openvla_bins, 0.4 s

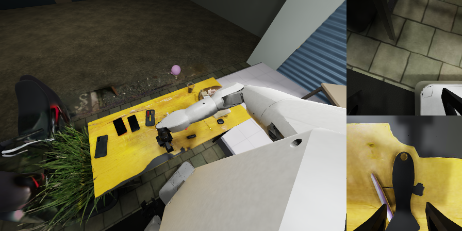R -57 204 768, 5 61 79, -90 38 -23, 45. L -224 787 928, -42 6 90, 70 -61 37, 89. Base. Head -45 60. Camera 825, 1 -50 -86

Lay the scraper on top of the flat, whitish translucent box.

139 150 130 126 128 129 128 128 128 128 128 128 128 253 128 128 128 128 128
